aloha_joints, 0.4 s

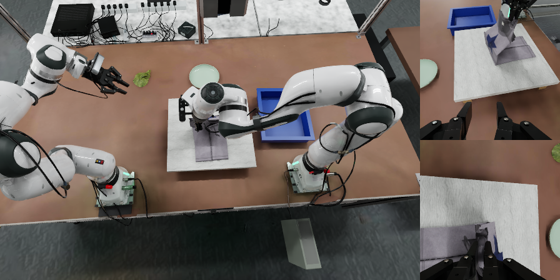R joints 22 1 54 -118 -18 132 -4, 183 64 306, 28 21 -94, 96 0 28, 12. L joints -15 -32 18 -145 -36 101 114, 339 384 357, -15 -71 -69, -98 21 0, 36. Camera -286 29 1193, 38 -2 -93, -7 -100 0
[-0.265, -0.564, 0.323, -2.534, -0.630, 1.765, 1.987, 0.41, 0.388, 0.011, 0.940, -2.063, -0.320, 2.310, -0.071, 0.13]

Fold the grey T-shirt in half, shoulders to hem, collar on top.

[-0.265, -0.564, 0.323, -2.534, -0.630, 1.765, 1.987, 0.40, 0.441, -0.018, 1.015, -2.158, -0.532, 2.344, 0.164, 0.00]
